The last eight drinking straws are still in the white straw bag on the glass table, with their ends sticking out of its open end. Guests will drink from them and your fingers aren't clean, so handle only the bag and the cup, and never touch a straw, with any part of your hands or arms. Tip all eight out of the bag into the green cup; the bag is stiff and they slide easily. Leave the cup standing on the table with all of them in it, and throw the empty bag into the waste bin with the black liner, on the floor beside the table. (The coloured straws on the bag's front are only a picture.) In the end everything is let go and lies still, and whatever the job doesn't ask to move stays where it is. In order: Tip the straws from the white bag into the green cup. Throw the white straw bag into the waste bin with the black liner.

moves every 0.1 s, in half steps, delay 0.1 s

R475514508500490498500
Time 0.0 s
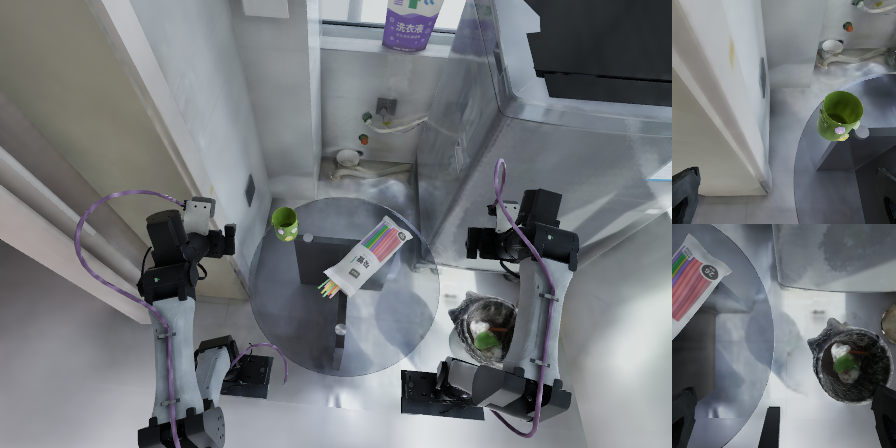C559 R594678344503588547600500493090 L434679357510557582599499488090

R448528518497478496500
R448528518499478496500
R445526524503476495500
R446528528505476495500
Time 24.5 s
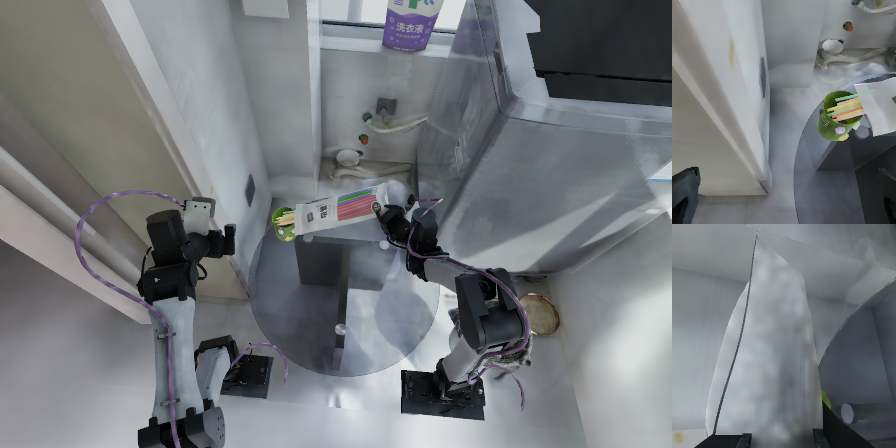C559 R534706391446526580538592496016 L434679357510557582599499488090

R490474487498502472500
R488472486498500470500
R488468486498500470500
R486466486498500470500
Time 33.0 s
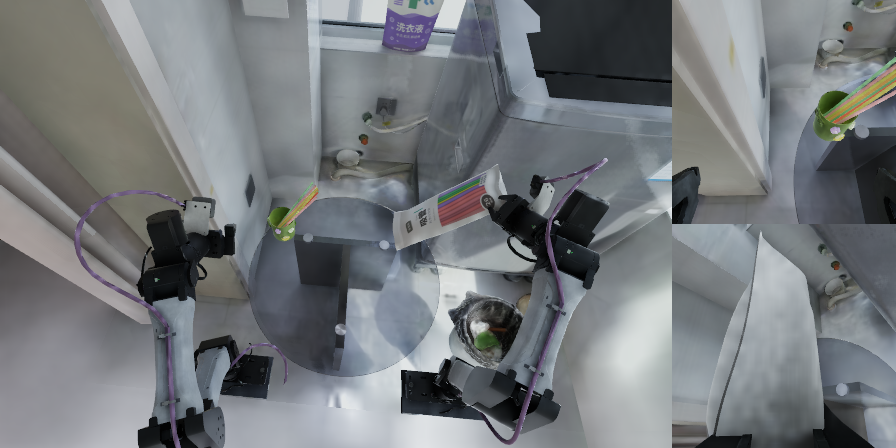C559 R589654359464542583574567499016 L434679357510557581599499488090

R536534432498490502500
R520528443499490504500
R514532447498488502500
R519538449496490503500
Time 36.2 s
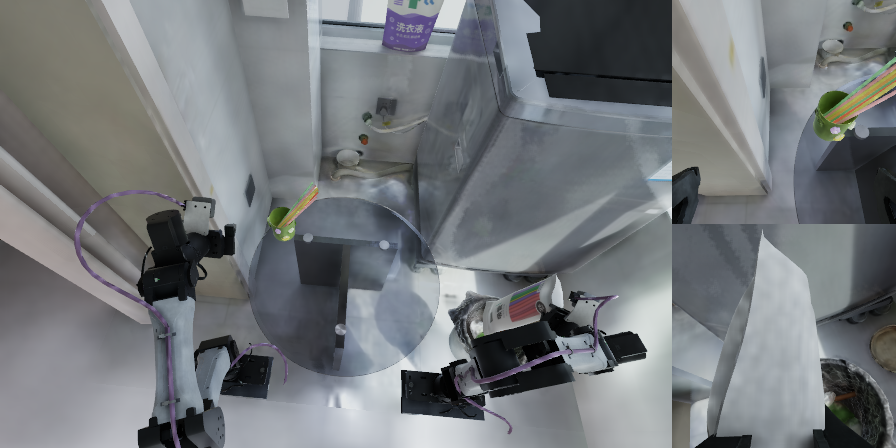C559 R644717322513556582593522470016 L434679357510557581599499488090

R520582497501508496500
R512568496502508500500
R514562498502506498500
R512564502503506495500
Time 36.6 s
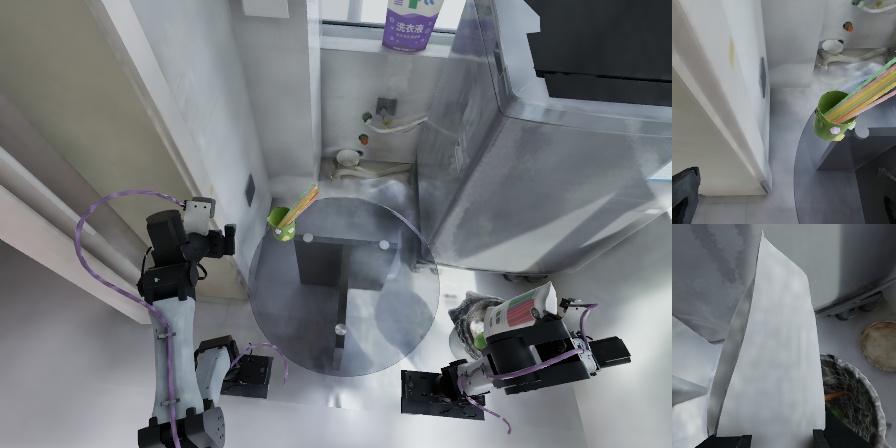C559 R647729322517556581592519467016 L434679357510557581599499488090

R508582503502506498500
R502568502
R503562506
R505562509
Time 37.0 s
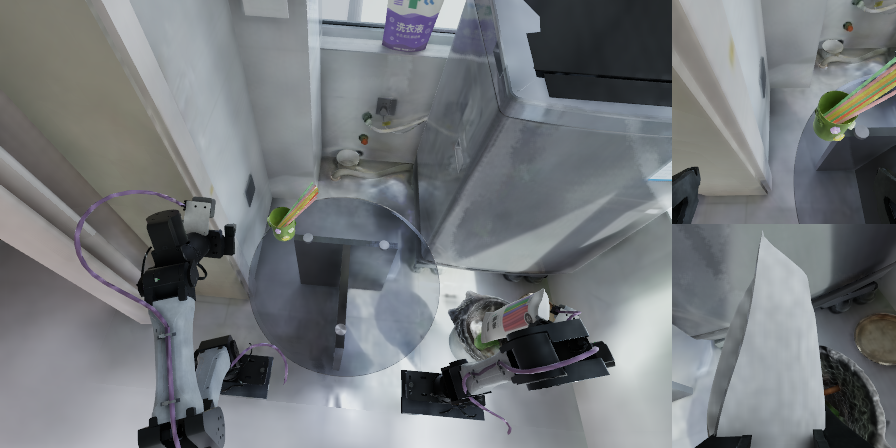C559 R649741321520556580592518465016 L434679357510557581599499488090

R497562510
R489544510503500504540
R493512507504500501540
R495496505504500501529
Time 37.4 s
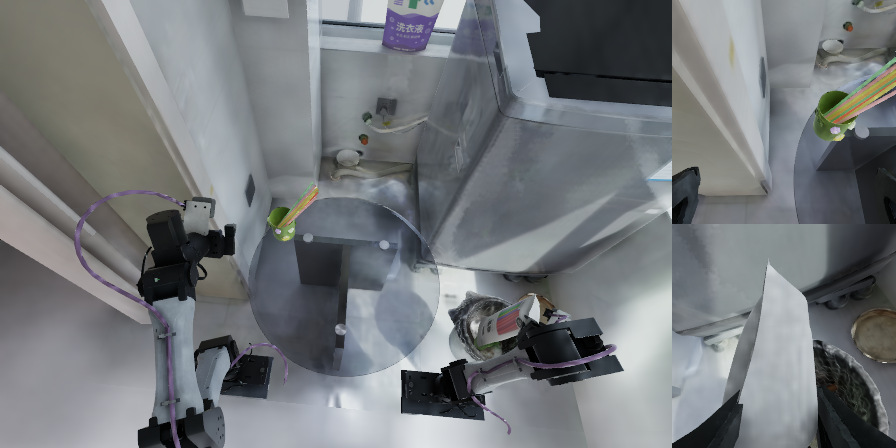C559 R650748322522555580592516464055 L434679357510557581599499488090

R486500504503500506506
R482504503503500510500
R482504503503500510500
R482504503503500510500
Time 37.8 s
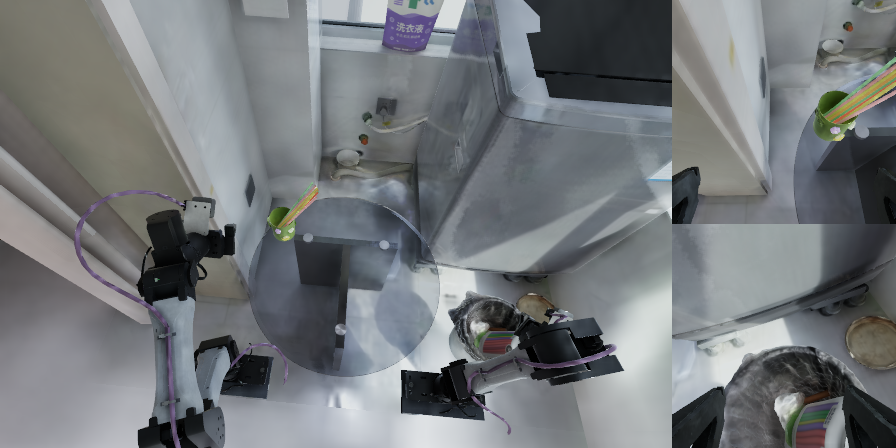C559 R650748322523555580592515464060 L434679357510557581599499488090

R484502504503498508500
R488480500503498506515
R489460496503498504515
R490424487502498502523
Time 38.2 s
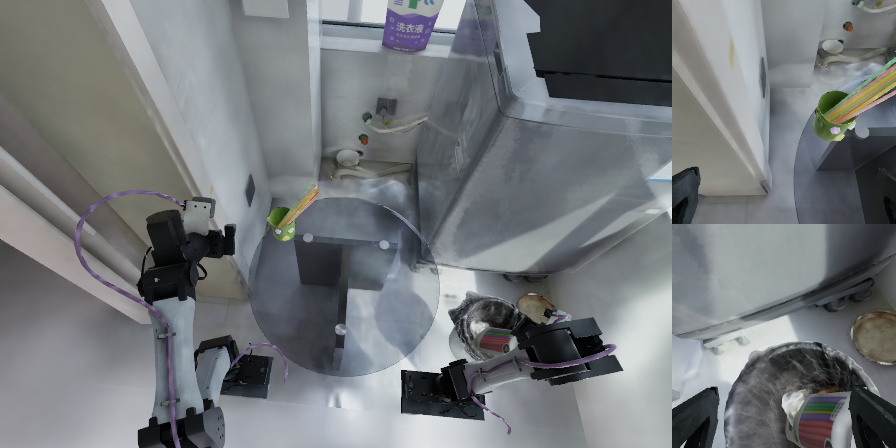C559 R648748322521556580591519464074 L434679357510557581599499488090

R493394483502498500515
R497392480502498500509
R495404479
R487448484501496508500
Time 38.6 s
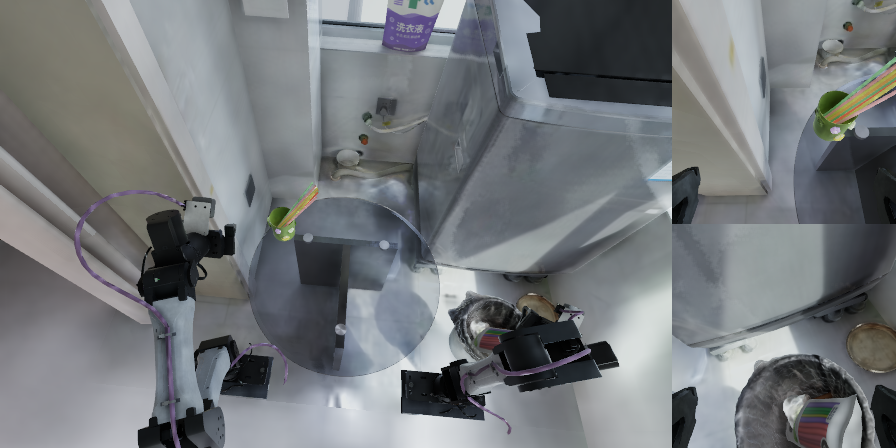C559 R649731320523554581592515464089 L434679357510557581599499488090

R482478490499496508500
R487494496499496506500
R495492497
R502488498
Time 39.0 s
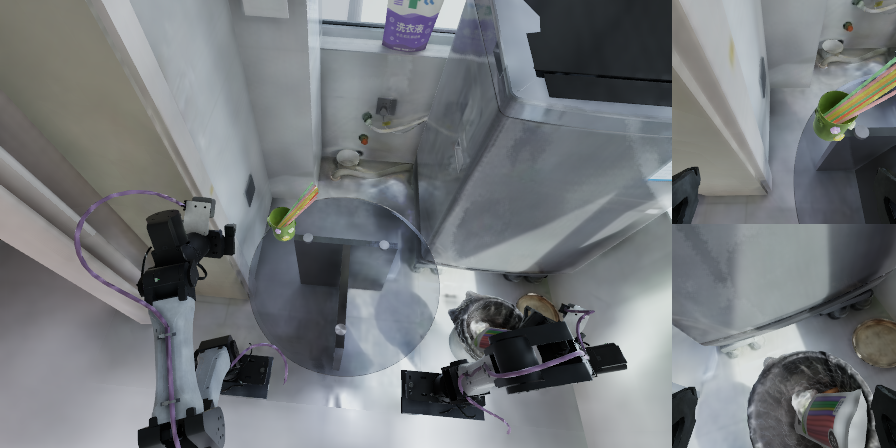C559 R647730319519556581591520464089 L434679357510557581599499488090

R504486497
R506484499
R508486499
R506490499
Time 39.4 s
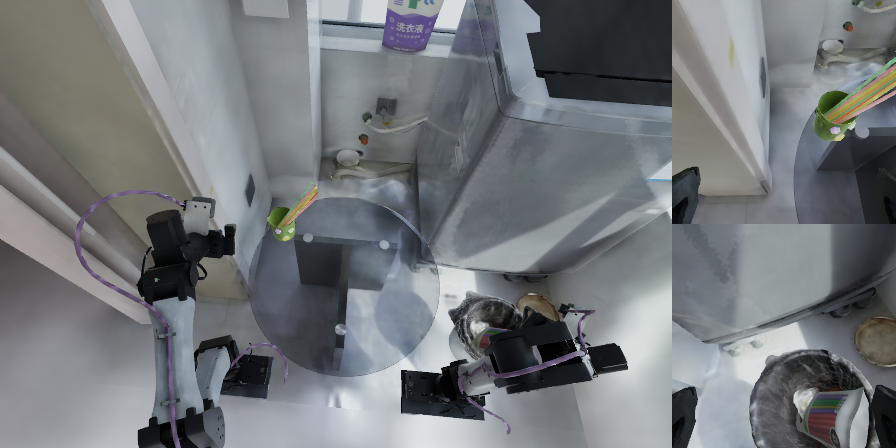C559 R647729319519556581592520465089 L434679357510557581599499488090

R502494500
hold
hold
hold
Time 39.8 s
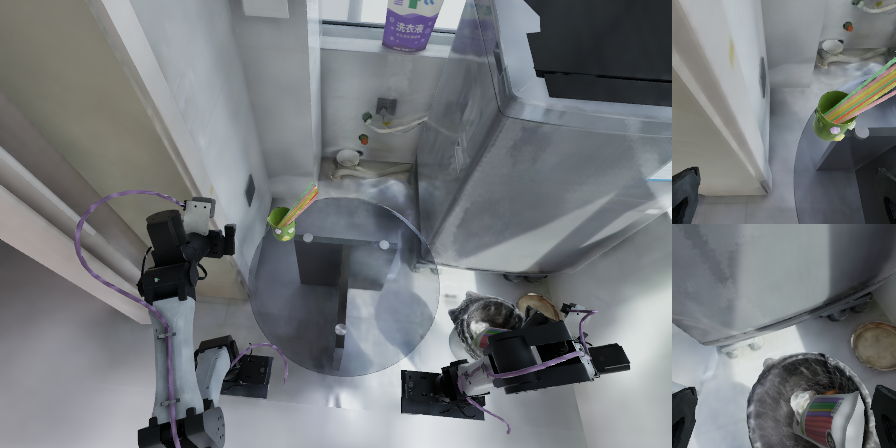C559 R647728319520555581592519465089 L434679357510557581599499488090

hold
hold
hold
hold
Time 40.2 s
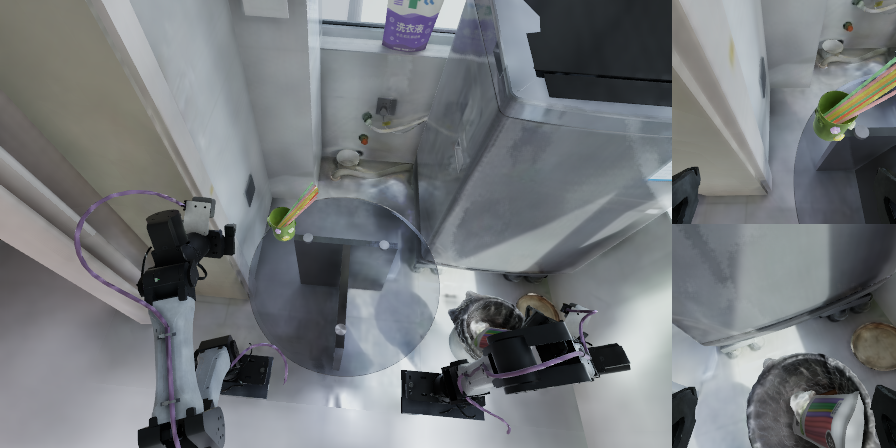C559 R647728319520555581592519465089 L434679357510557581599499488090

hold
hold
hold
hold
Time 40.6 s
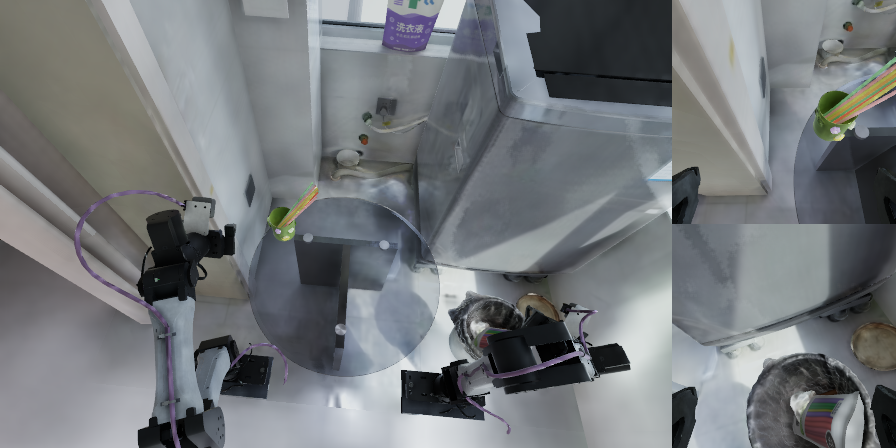C559 R647728319520555581592519465089 L434679357510557581599499488090

hold
hold
hold
hold
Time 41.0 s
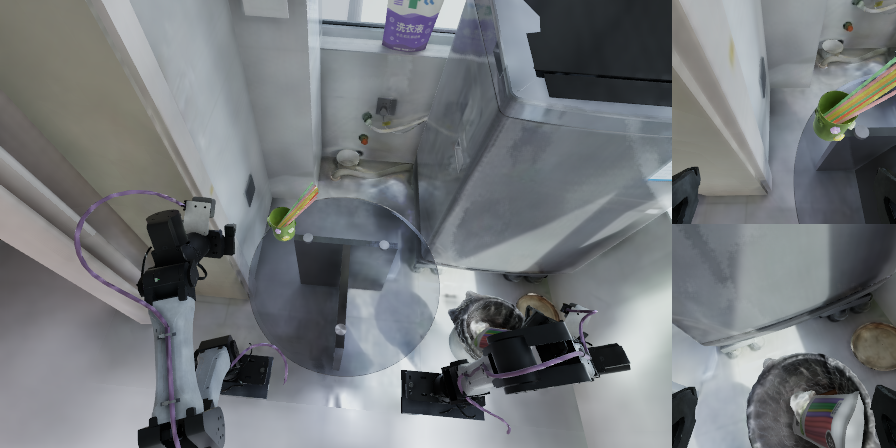C559 R647728319520555581592519465089 L434679357510557581599499488090

done
